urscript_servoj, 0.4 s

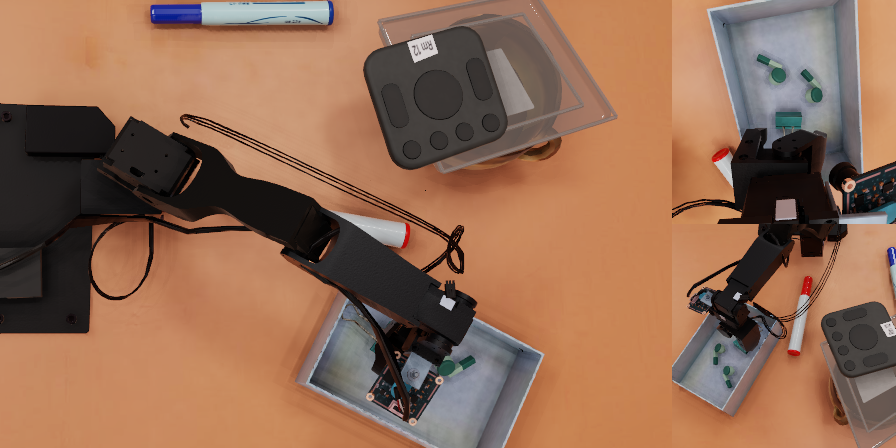R joints 123 51 -50 88 -186, 161 -110 41, 2 -2 -100, -62 -78 1, 37. Camera -23 -113 704, 21 12 -97, 98 -5 20
servoj([2.1466, 0.8827, -0.8684, 1.5328, -3.2400])
rq_move(130)

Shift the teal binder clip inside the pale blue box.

servoj([2.1637, 0.9068, -0.8233, 1.4834, -3.2408])
rq_move(128)
